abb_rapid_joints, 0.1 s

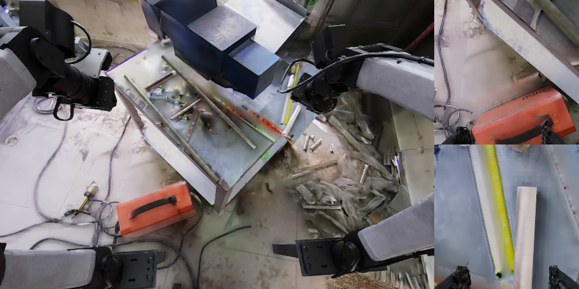R joints 8 103 75 -42 7 41, 405 -243 95, 35 -7 -93, -54 -83 -14, 43. L joints 1 92 79 -54 1 8, 376 285 166, 39 0 -92, -13 -99 -5, 39. Camera 48 44 591, 42 -5 -91, -6 -100 3
T_ROB_R: MoveAbsJ [8.3,102.8,75.3,-42.3,6.7,40.9], vmax, fine, tool0;
T_ROB_R: g_MoveTo 43.2;
T_ROB_L: MoveAbsJ [0.8,92.0,78.9,-53.8,0.6,8.2], vmax, fine, tool0;
T_ROB_L: g_MoveTo 38.9;

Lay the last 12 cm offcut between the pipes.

T_ROB_R: MoveAbsJ [8.9,103.4,76.2,-40.7,8.6,41.9], vmax, fine, tool0;
T_ROB_R: g_MoveTo 43.4;
T_ROB_L: MoveAbsJ [4.8,87.5,74.9,-60.7,0.2,-0.5], vmax, fine, tool0;
T_ROB_L: g_MoveTo 39.5;
